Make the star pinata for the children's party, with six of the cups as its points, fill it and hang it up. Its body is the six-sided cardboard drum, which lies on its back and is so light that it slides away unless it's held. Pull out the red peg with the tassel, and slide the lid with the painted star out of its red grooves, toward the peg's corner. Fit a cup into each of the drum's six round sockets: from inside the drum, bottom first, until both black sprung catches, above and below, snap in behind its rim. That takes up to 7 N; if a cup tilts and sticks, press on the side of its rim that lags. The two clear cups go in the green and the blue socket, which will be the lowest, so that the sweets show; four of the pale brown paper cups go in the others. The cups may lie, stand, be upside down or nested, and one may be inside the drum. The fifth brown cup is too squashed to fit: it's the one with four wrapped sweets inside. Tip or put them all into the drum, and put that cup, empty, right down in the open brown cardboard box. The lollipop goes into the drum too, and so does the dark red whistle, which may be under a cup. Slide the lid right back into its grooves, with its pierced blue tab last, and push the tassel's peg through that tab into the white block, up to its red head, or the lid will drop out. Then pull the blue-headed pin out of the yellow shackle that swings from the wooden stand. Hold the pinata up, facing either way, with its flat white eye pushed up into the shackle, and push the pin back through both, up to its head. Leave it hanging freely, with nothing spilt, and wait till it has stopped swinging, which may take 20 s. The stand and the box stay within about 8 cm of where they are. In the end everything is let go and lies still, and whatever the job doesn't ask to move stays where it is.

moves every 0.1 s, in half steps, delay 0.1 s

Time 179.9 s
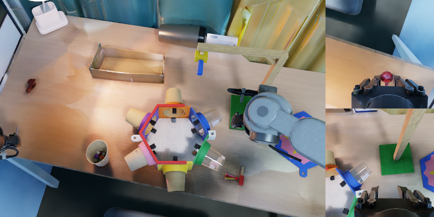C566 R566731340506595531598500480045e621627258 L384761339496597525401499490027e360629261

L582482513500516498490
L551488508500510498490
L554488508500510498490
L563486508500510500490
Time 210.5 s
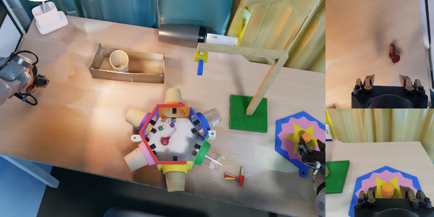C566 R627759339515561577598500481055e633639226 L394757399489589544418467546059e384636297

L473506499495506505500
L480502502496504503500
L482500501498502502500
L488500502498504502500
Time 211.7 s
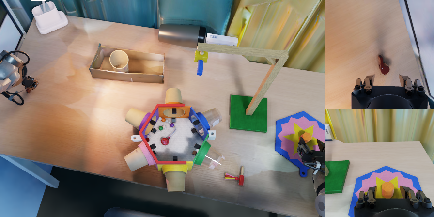C566 R627759339515561577598500481055e633639226 L385758398487591540422466553059e386635299

hold
L498506502500488500500
L496514503500478500500
L499530506500486500500
L496542509
L490548510
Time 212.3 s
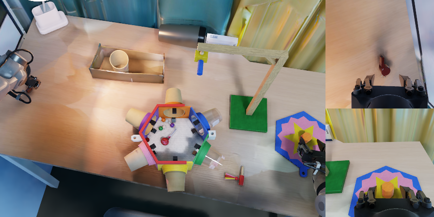C566 R627759339515561577598500481056e633639226 L385762399483591539418465545059e389638300

L490546512
L493528507500498500460
L494508503500498500460
L497506496500500500460
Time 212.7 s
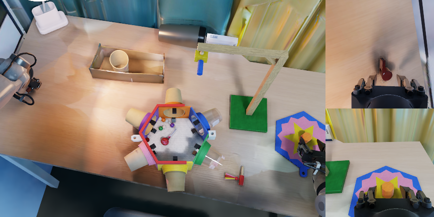C566 R627759339515561577598500481056e633639226 L384769402483590539417465545038e394644303

L500502498500500500471
L500502498500500500473
L500502498500500500473
L500502498500500500473
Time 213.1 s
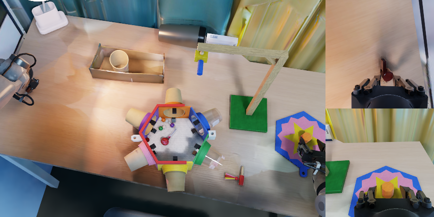C566 R627759339515561577598500481056e633639226 L384769401483590539417465544028e393643302

L517464493498506500490
L533424490498512498490
L557434491499518496490
L576472481499524496490
L582494472495526497490e498466502
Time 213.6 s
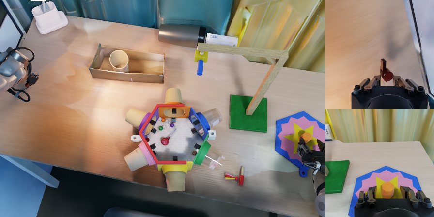C566 R627759339515561577598500481056e633639226 L390758400487591540422466552028e388635300

L550494482498516498490e503474506
L548490486498516498490
L559490478498522498490
L575486477497524496490
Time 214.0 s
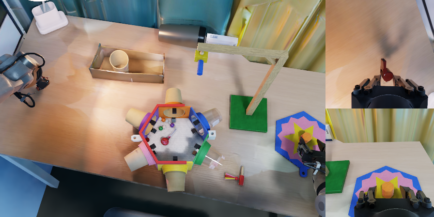C566 R627759339515561577598500481056e633639226 L402757396494591540430467564028e388630300

L550494484497516496490
L550492484499516496490
L559488480500522498490
L575486475497524496490
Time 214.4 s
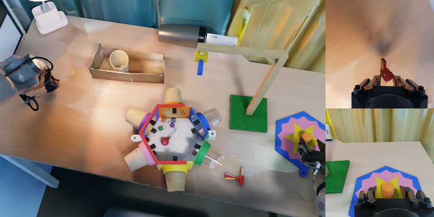C566 R627759339515561577598500481056e633639226 L413755392501592540439469573028e388627300

L550492484498516498490
L550490484500516498490
L559488478500522498490
L573486476499526496490
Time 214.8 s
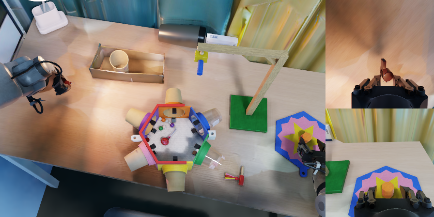C566 R627759339515561577598500481056e633639226 L425752389507592538449470581028e388624300

L548490483500516498490
L548490483500516498490
L559488478500522498490
L572484474500524498490
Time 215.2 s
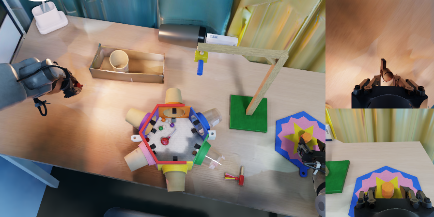C566 R627759339515561577598500481056e633639226 L436750385514592537461471587028e389622301

L550488482500516498490
L549490480500516498490
L557488477500520500490
L572484472500526498490
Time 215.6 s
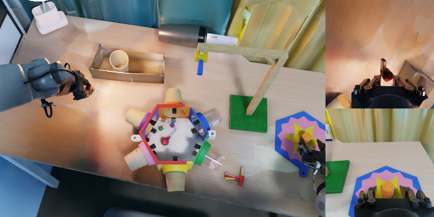C566 R627759339515561577598500481056e633639226 L447748381520592535473471592028e391620302

L548488483500518498490
L543490481500516500490
L556488475500520500490
L573484469500524498490
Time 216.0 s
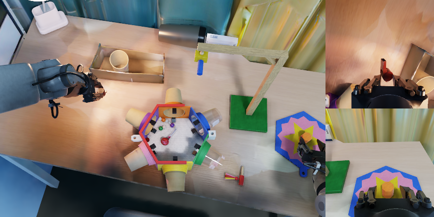C566 R627759339515561577598500481056e633639226 L458745377525592531486471595028e393617303

L547488481502516498490
L547488481502518498490
L556486475502522500490
L570484470502524500490
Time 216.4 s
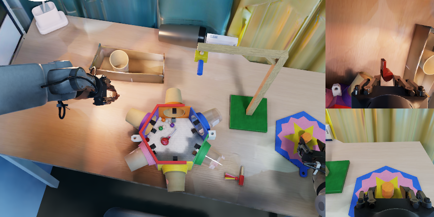C566 R627759339515561577598500481056e633639226 L469743372530591528499470596028e396615305

L547488479500516498490
L547488479500516498490
L556488475502522500490
L571486466502526500490
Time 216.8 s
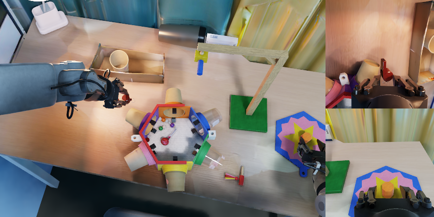C566 R627759339515561577598500481056e633639226 L479741367534591524512470595028e400614307

L544490477502516500490
L544490477502516500490
L555490471502522500490
L570488464502526500490
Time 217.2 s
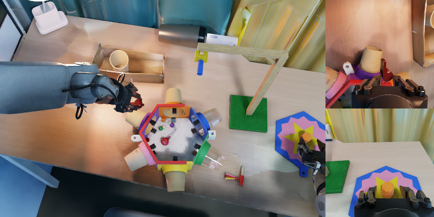C566 R627759339515561577598500481056e633639226 L490739362538590521526468591028e405612309

L546492477502516500490
L546492475502516500490
L555494469502520502490e541486512
L568492462502524502490e550486517
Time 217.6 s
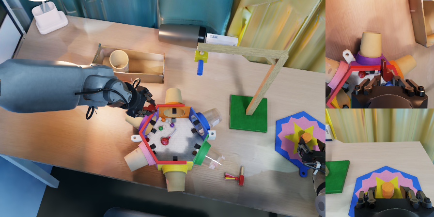C566 R627759339515561577598500481056e633639226 L500737356540590517538467586028e411611312

L542496475502516502490
L540500476502516502490
L555502469502522502490
L568502462502524502490
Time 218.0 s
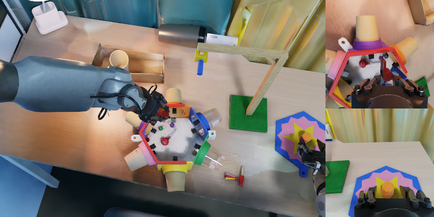C566 R627759339515561577598500481056e633639226 L511737350541590513550466580028e419609314

L541504478502514502490
L529526484502510500490
L529552484502510502490
L529556480500510502490
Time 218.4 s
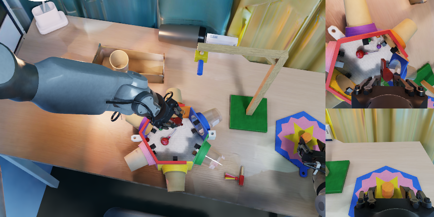C566 R627759339515561577598500481056e633639226 L520740345542590510559465573028e426611316

L513558493
L501564504
L496564503
L498538502
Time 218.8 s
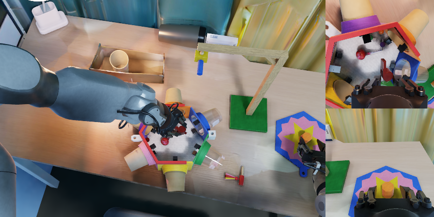C566 R627759339515561577598500481056e633639226 L522752343542591508562465571028e432619319

L499528504
L501530504e498534500
L500532498e496536501
L500526500
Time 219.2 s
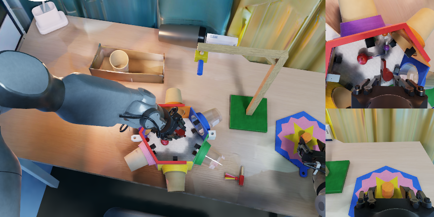C566 R627759339515561577598500481056e633639226 L522759343541591508562465570028e433625319

L503518504
L503516504
L502512502
L500512502
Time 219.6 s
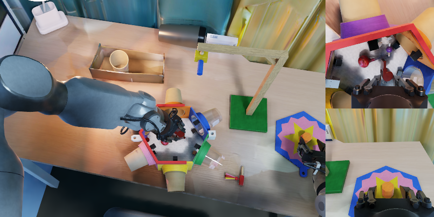C566 R627759339515561577598500481056e633639226 L522762344541591508562465571028e434629319

L500512502
L500514500
L500512500
L500506500500500500523e494512499
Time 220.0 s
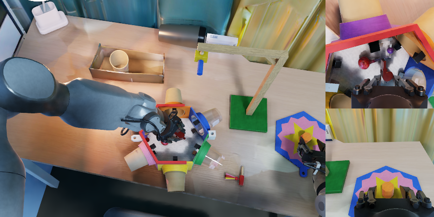C566 R627759339515561577598500481056e633639226 L522764344542591508561465571028e434630319

L500502502500500500523e494510499
L500500502500500500520
L502500502500500500506
hold
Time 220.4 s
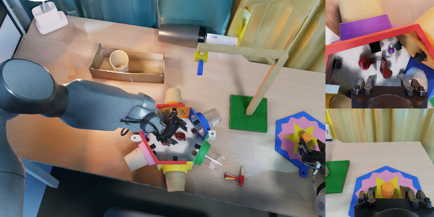C566 R627759339515561577598500481056e633639226 L522765344542591508562465571049e433631319

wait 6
L500458500
L500414500
L505386503
L504388497
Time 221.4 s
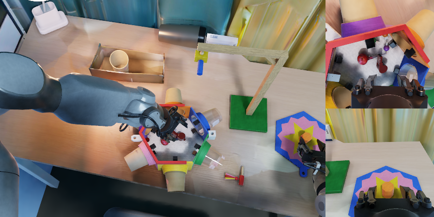C566 R627759339515561577598500481056e633639226 L522754344541591508561466571049e430625318

L485414497492496491500
L467436500484490483500
L449472502478484480500
L453488501477484478500
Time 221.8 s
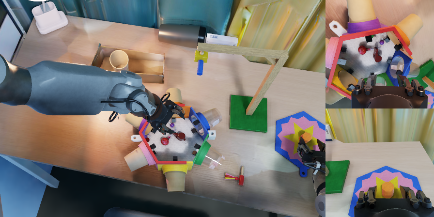C566 R627759339515561577598500481056e633639226 L518739344548587503555467577049e418616315

L451498501477484478500
L448498504477482478500
L448498504478482480494
L447498502476482480494
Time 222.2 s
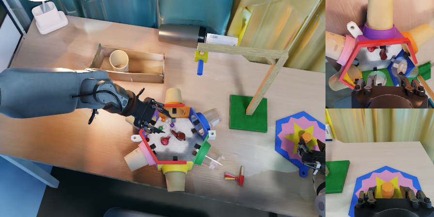C566 R627759339515561577598500481056e633639226 L508737344562578495540473588049e404621310

L445500502478482480500
L442504503480480480500
L436510498479480478500
L430518495479482478500
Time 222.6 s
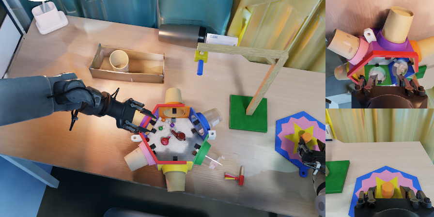C566 R627759339515561577598500481056e633639226 L498737343575566492525483595044e394628304

L428530496482482481500
L434536497485482485500
L448532496488486488500
L461532497493488493500e474540472
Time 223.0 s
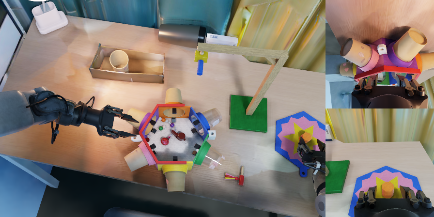C566 R627759339515561577598500481056e633639226 L485742342584554494511493599044e387635299

L471528499495490497500e477538474
L477524498496492499500
L484520499498496498500
L488514500498496498500
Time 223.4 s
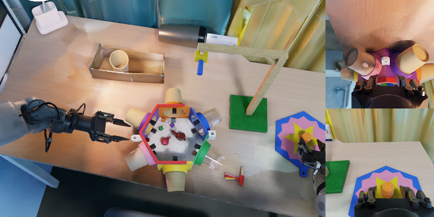C566 R627759339515561577598500481056e633639226 L479747341586552497505497600044e383642295

L487514498e488524482
L491510498498498498500e486526480
L490510502
L492510502498496498500
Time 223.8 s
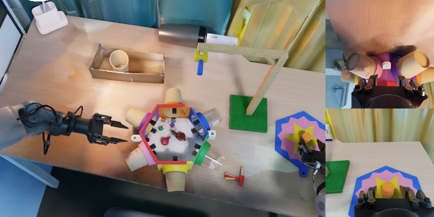C566 R627759339515561577598500481056e633639226 L477750341586551498503499600044e382645292

L492508502
L492508500e491518485
L494504501e491514485
hold
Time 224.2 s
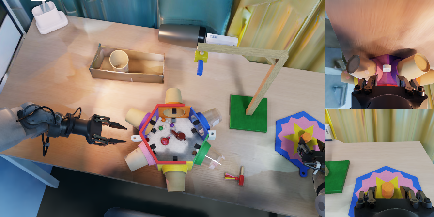C566 R627759339515561577598500481056e632639226 L476751341586550499502499600044e381648291

hold
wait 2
R502518510 L510512500
R504536520 L522522500500498500500
R502542522 L530526496
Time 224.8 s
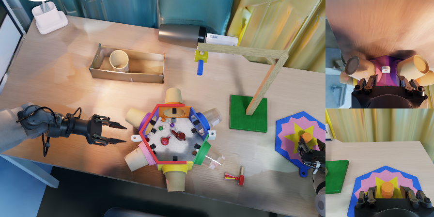C566 R628761340516561577598499481056e632641228 L477753341586550499501499600044e382649291

R500542520 L528528497
R498526513 L526528499e514536499
R497510505 L527526501e513538495
R498500500502500502460 L517514503498500498460
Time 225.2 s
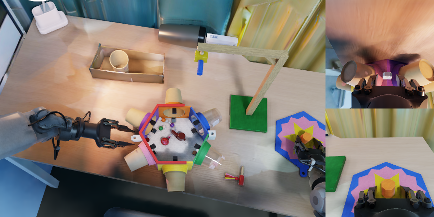C566 R628767343515562577598499481056e630645234 L482758341586550499501499600044e385654292

R500500500502500502460 L506504501500500498460
R502502498500500500460 L499500504500498500468
R502500500500500500471 L500500500500500500479
R502500500500502500471 L500500500500500500479
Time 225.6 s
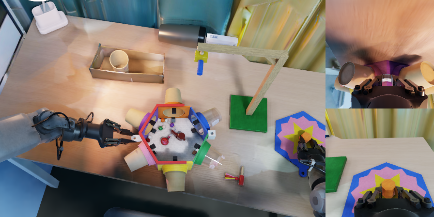C566 R628767343515561578598500481030e630645234 L484760341587550499501500600022e386657292

R502500500500502500471 L500500500500500500479
R493472495500496500490
R484442491500492500490 L500498500
R488424490502492500490
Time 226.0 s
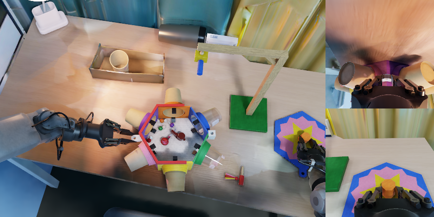C566 R626764343513561578599500484030e631643232 L484760341587550499501500600022e386657292

R474436483502486498490
R458450474502480498490 Le491512487
R449460469502476500490 Le491514483
R450462473502476500490
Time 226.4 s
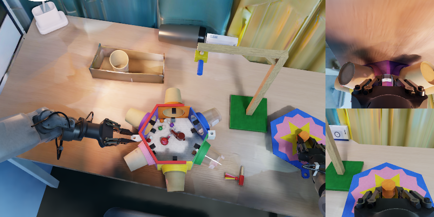C566 R618753339504561579600498497030e633637222 L484760341587550499501500600022e385657291

R448462473502474498490
R451464479502476498490
R450468483502476500490
R440470485504472499490
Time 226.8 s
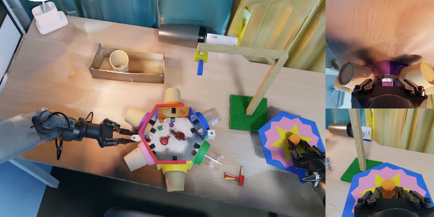C566 R607746334489560579599497516030e634633214 L484760341587550499501500600022e385658290

R451476487502478500490 Le493512487
R449480490502476500490 Le493514485
R440476493504468499490
R456482496502478500490
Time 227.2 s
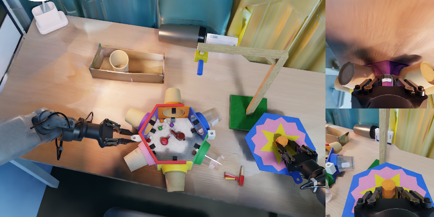C566 R594742332474559576593496535030e634632211 L484760341587550499501500600022e384660288

R457484500502478498490
R437482500502468498490
R458486504502478500490
R461486508502478500490 Le496510491
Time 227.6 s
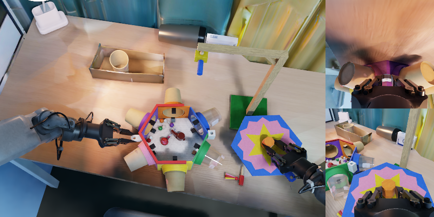C566 R584739331460559570585495552030e634632212 L484760341587550499501500600022e384660288

R444488505502466500490 Le496512489
R433484511502462500490
R438488514502462498490
R438490516502460498490
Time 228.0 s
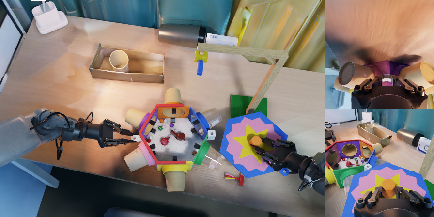C566 R573738330445559559571495571030e634632219 L484760341587550499501500600022e384662287

R440492518502462498490
R443494521500462498490
R441498520498460500490
R444498525500460498490 Le496510489
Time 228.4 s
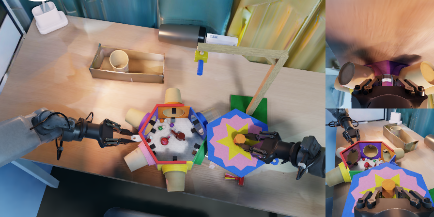C566 R561737332431560541548496588030e632633232 L484759341587550499501500600022e384662287

R444502525500462498490e470516587 Le496512489
R444502525498464498490e465518584
R451506522498470498490
R459504518498474500490
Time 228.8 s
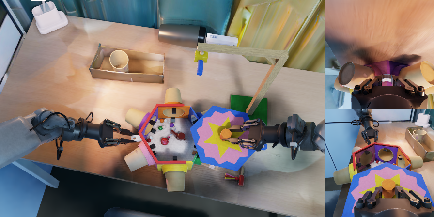C566 R550738336424561520524497597030e626635248 L484759341587550499501500600022e383663285

R466504515498480500490
R472504516500486500490
R476502511500488500490
R481502508498490500490
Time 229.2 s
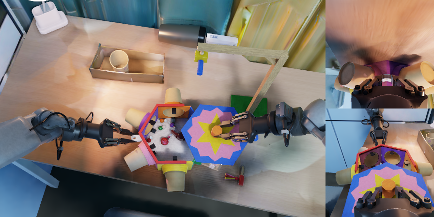C566 R545739338422562509510498599030e620637258 L484759341587550499501500600022e383663285

R483500507500492502490 Le498510490
R487500507500494502490 Le498512488
R489502504498494500490
R487500505500494500490
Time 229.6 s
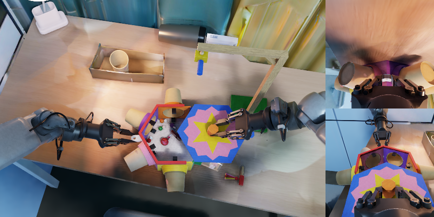C566 R542739339421562504505499600030e617638262 L484760341587550499501500600022e383664284

R485498505500494500490
R490500502
R496500503
hold
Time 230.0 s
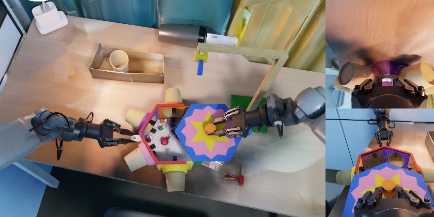C566 R540739340422562502502500600030e616639265 L484759341587550499501500600022e383665284

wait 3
R496506501500498502490
R492512502
R490518502
R490518502500498502490
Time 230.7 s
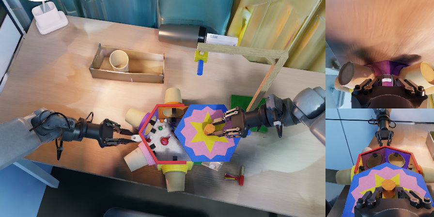C566 R540741340421561501501500600030e615640266 L484759341587550499501500600022e383665284

R486512501
R480506500
R474502501
R471500499
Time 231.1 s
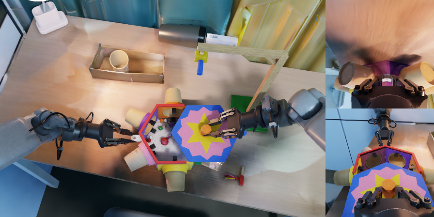C566 R537742340420561501500499600030e613641267 L484759341587550499501500600022e383665284

R467500498
R461500497
R451500499
R447500498
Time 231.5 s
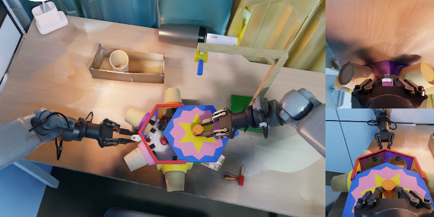C566 R530743340420560501501499600030e612641269 L484759341587550499501500600022e383665284

R445498499
R451498497
R461498499
R469498500
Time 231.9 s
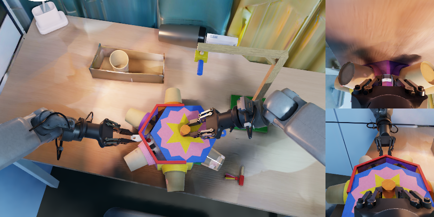C566 R520743340420560501501500600030e610642271 L484759341587550499501500600022e383665284

R474498501
R478498500
R482498501
R490498502
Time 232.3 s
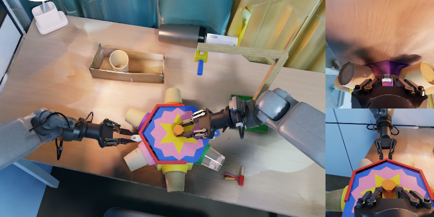C566 R516743340420560500500500600030e608642273 L484759341587550499501500600022e383665284

R490498502
R490500502
R488498500
R488498500
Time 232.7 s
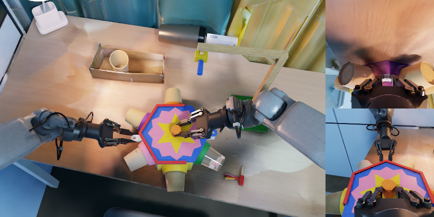C566 R514743340420560500500500600030e608642273 L484759341587550499501500600022e383665284

R488500500
R490500502
R494498501
R494498501
